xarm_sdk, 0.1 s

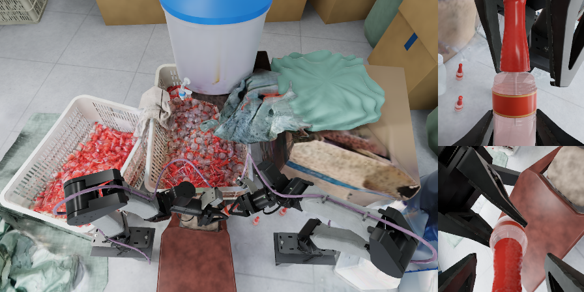R 86 -71 474, -18 73 -66, 44 -54 -71, 54. L 80 -30 446, -5 -92 -38, -91 -11 39, 30. Camera -164 -1 1324, 50 0 -86, 3 -100 2
right.set_servo_cartesian([86.3, -71.0, 473.9, -133.0, -13.0, 25.6])
right.set_gripper_position(509)
left.set_servo_cartesian([80.1, -30.1, 445.5, 134.5, -56.9, -42.5])
left.set_gripper_position(281)

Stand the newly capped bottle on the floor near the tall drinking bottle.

right.set_servo_cartesian([96.7, -58.1, 470.3, -131.9, -20.0, 18.9])
right.set_gripper_position(513)
left.set_servo_cartesian([78.4, -27.7, 442.2, 134.8, -56.4, -43.0])
left.set_gripper_position(0)
